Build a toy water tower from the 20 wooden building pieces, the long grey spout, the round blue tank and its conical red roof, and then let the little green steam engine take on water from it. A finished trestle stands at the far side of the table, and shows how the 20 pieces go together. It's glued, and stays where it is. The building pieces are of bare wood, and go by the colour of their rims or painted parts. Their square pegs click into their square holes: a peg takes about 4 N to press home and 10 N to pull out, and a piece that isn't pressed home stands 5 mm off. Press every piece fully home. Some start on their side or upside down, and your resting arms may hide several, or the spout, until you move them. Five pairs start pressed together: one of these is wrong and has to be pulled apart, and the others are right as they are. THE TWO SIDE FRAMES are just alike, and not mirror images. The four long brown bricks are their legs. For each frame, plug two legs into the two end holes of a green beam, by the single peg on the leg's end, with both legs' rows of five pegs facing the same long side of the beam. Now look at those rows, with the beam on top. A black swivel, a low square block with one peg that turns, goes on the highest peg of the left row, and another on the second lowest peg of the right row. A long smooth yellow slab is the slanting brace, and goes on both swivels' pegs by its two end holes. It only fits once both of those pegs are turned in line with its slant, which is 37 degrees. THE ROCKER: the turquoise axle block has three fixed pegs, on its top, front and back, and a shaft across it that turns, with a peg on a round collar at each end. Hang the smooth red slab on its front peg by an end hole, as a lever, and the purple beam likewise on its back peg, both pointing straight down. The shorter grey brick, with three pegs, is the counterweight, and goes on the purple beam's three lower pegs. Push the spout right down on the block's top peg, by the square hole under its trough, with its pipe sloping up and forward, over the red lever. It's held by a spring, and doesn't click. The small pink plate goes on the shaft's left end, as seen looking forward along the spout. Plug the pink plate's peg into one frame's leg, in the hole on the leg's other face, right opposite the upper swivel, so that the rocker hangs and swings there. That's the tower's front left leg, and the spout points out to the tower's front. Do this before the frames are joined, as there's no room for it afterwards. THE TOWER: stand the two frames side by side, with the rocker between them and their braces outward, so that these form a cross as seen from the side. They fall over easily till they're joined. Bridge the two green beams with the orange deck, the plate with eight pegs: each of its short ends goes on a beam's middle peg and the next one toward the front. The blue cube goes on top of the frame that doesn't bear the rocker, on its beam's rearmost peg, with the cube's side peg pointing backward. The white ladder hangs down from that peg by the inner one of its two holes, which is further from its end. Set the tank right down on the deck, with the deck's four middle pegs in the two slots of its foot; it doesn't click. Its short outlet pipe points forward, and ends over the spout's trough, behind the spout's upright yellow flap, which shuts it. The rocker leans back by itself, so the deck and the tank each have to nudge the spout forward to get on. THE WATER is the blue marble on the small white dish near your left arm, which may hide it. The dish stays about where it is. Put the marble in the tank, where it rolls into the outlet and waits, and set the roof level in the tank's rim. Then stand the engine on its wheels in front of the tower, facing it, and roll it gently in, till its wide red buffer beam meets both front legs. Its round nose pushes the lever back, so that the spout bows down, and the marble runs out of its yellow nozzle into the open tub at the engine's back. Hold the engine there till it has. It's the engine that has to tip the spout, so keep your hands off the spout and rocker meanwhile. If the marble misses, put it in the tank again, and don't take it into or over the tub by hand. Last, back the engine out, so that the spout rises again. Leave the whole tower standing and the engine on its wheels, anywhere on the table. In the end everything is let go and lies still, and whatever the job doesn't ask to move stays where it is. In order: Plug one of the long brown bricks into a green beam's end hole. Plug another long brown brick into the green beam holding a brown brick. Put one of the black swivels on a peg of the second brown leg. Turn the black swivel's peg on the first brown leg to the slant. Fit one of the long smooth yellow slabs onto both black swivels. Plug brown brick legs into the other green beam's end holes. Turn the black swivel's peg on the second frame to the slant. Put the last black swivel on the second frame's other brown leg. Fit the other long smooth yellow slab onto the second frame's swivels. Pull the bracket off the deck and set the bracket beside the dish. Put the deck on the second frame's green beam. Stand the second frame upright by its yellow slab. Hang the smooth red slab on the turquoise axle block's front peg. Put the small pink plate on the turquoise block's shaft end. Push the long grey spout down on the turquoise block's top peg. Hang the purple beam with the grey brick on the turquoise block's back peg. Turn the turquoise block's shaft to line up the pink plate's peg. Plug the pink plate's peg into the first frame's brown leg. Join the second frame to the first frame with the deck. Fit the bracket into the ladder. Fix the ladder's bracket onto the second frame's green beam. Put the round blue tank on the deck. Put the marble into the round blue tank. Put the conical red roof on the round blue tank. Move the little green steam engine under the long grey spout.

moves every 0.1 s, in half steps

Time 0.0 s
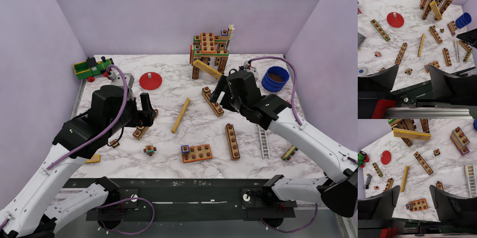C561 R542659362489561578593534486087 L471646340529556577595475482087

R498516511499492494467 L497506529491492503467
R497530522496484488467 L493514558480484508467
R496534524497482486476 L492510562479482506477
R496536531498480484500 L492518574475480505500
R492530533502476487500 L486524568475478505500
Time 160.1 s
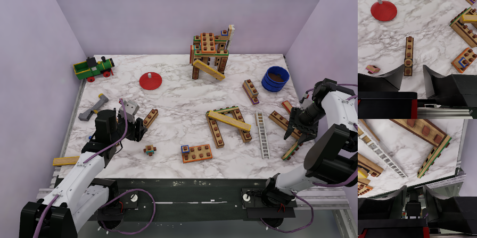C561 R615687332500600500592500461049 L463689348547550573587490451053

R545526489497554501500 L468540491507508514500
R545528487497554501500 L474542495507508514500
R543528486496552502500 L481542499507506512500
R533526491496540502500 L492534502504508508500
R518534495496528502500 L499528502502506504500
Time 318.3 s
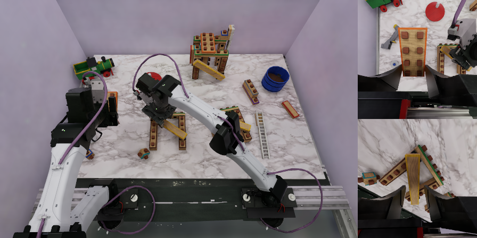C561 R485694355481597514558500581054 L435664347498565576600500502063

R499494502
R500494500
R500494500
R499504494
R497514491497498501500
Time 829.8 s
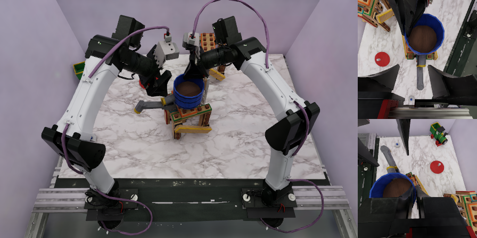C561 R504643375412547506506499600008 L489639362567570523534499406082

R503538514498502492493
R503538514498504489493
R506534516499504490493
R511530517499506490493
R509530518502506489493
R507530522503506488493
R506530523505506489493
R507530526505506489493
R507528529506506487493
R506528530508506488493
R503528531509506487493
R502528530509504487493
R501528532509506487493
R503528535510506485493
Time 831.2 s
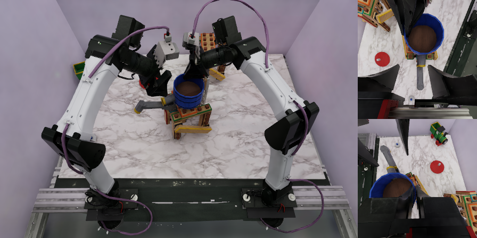C561 R504643375412548506506499600008 L489639362567570523534499406082

R503528535512506486493
R503528535512506486493
R504530534511506488493
R502522526508504491493
R501516520507502493493
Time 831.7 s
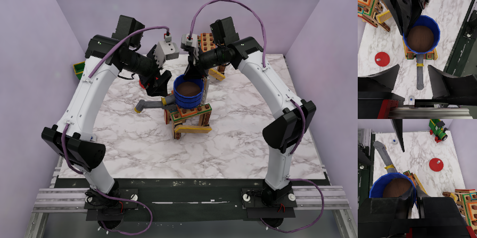C561 R505645377414551507507498600008 L489639362567570523534499406082

R500518514504502493493
R502524511503502495493
R502528508502502494493
R501528506499502494493
R501532503497502493493
R499530502496500492493
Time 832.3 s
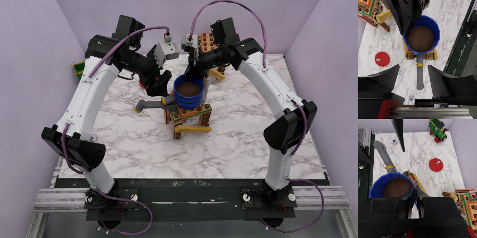C561 R505646377414550508507498600008 L489639362567570523534499406082

R498528499494500494493
R498524499496500495493
R497518498
R497518498
R497518498
R497518498
R497518498
R497518498
R497518498
R497518498
R498516499
R498518499497500498540
R498516499497500498540
R497516498497500498540
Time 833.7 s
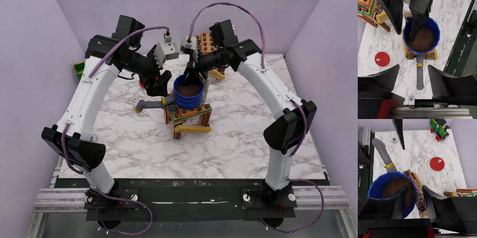C561 R504648376415552507507499600046 L489639362567570523534499406082

R499502502500500500514
R501492503502500501510
R502488501501500503505
R502488501
R502488501
R502488501
R502488501
R502488501
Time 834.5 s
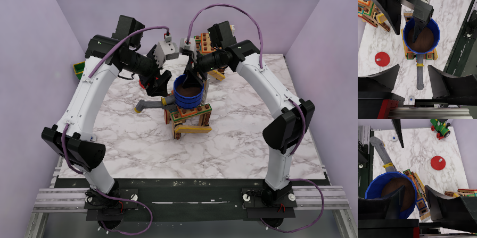C561 R504649376415553507507500600058 L489639362567570523534499406082

R500488500
R498490499
R498494499
R498496499
hold
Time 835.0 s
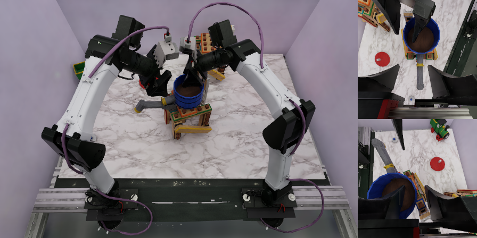C561 R504648376415552507507499600058 L489639362567570523534499406082

hold
hold
hold
hold
R505504503499502497500 L494486487503500499460
R508502506498502496500 L488472471506500499460
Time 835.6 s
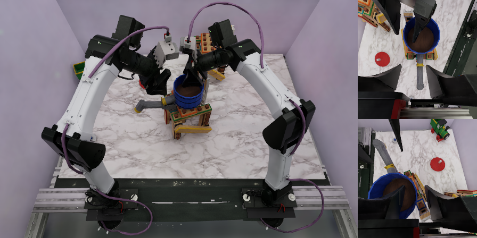C561 R504647376415552506507499600058 L489638362567570524534499406057

R508498506 L482458455508500498466
R508494506 L475450440508500498493
R509494504 L468454433507498500500
R511492502 L463466432504496501500
R508492503 L453484437501492506500
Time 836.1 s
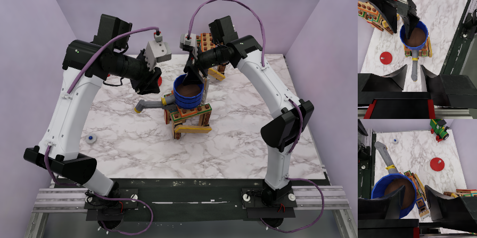C561 R504645377415552506507500600058 L486628353569566529534506406037

R508492503 L442496442499488509500
R508492503 L430512461496482514500
R508492503 L423528475493478517500
R511492502 L425544491489476519500
R509492504 L427554502486476522500
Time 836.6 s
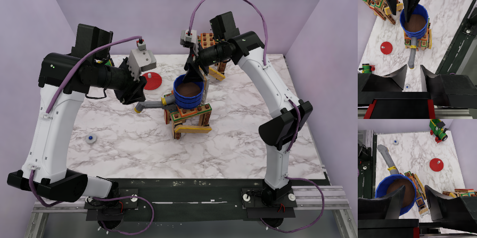C561 R505642377415552506507500600058 L473628345562569537544508410037

R508492503 L431556510486476522500
R508492503 L433556513486478522500
R507494500 L432556512486478522500
R509494501 L431554510486478522500
R509494501 L431554507483480522500
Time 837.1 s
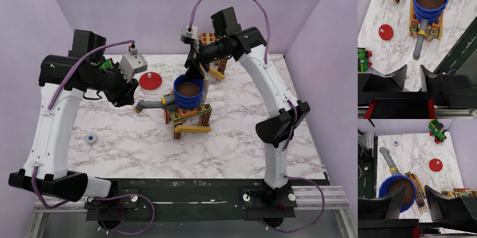C561 R505638377415552507508500600058 L462636347549578539555506417037

R509494501 L432554505483480522500
R507496500 L430556501481480521500
R508496498 L430560501480480520500
R510478492504500501500 L428560496478480522500
R514462486509500501500 L430558494478482522500
